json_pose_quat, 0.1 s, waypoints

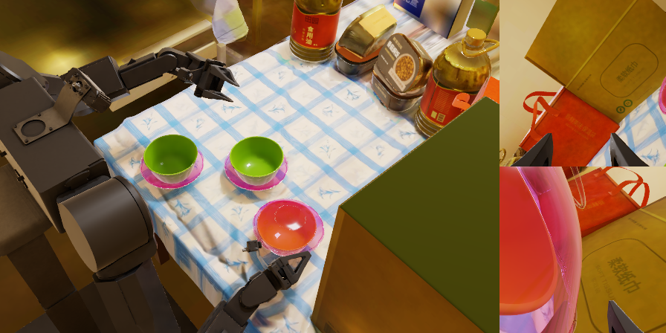R 388 -300 84, 99 -7 14, -15 -42 90, 26. L 478 89 280, 10 -99 11, -59 -15 -79, 39. Camera -105 -686 1169, 40 49 -77, 77 -63 1
{"right": {"position": [0.388, -0.300, 0.084], "rotation": [0.425, 0.567, 0.333, 0.622], "gripper": 0.026}, "left": {"position": [0.478, 0.089, 0.280], "rotation": [0.202, 0.246, -0.619, 0.718], "gripper": 0.039}}

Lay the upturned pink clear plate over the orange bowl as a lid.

{"right": {"position": [0.382, -0.310, 0.085], "rotation": [0.445, 0.562, 0.433, 0.546], "gripper": 0.054}, "left": {"position": [0.478, 0.088, 0.280], "rotation": [0.204, 0.250, -0.618, 0.717], "gripper": 0.040}}
